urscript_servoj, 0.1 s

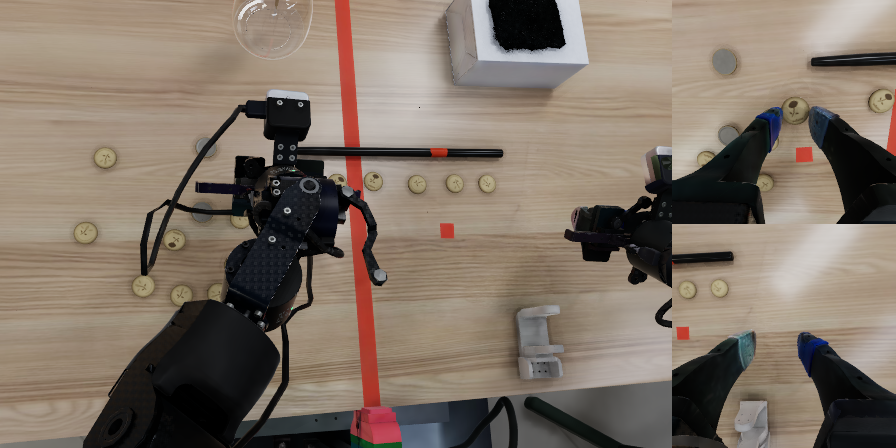R joints -5 44 -15 91 45 -16 -44, 287 -262 90, 49 -3 -87, -7 -100 0, 33. L joints -28 -17 49 62 -41 28 45, 348 111 37, 41 0 -91, -5 -100 -2, 23. Camera 151 201 701, 20 -24 -95, -6 -97 23
servoj([-0.0820, 0.7673, -0.2623, 1.5934, 0.7913, -0.2860, -0.7742]) # right
rq_move(162) # right
servoj([-0.4878, -0.2958, 0.8583, 1.0881, -0.7171, 0.4846, 0.7835]) # left
rq_move(189) # left

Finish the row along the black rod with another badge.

rq_move(163) # right
servoj([-0.4849, -0.2039, 0.8573, 1.0169, -0.6743, 0.4520, 0.7567]) # left
rq_move(222) # left
